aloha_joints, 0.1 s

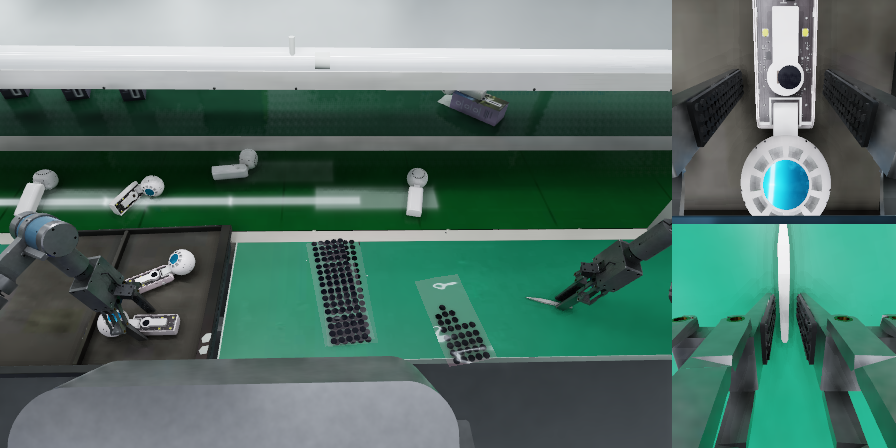R joints 163 -49 -102 -9 36 92 -113, 539 -632 18, 7 25 -97, 96 -28 0, 17. L joints -119 -59 123 -89 -53 92 61, 490 387 25, 0 -26 -97, -100 0 0, 64. Camera -8 -28 940, 66 -3 -75, -3 -100 2
[-2.073, -1.036, 2.144, -1.546, -0.925, 1.597, 1.073, 0.68, 2.852, -0.851, -1.775, -0.156, 0.632, 1.603, -1.977, 0.19]

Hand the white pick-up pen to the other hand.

[-2.104, -1.034, 2.143, -1.568, -0.946, 1.641, 1.048, 0.71, 2.859, -0.852, -1.778, -0.144, 0.630, 1.598, -1.981, 0.01]
